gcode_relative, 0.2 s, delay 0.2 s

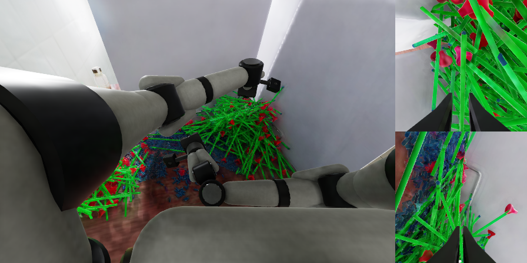R 466 83 135, 88 16 -45, 36 40 84, 3. L 649 -145 218, 46 -21 -86, -84 22 -50, 16. Base. Camera 61 59 594, 70 0 -72, 1 -100 0

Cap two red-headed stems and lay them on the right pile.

T1 G91 G1 X-0.1 Y1.0 Z-2.8 A0.1 B1.9 C-0.6 S6.0
T2 G91 G1 X-7.7 Y1.1 Z6.9 A0.0 B0.0 C0.0 S16.3
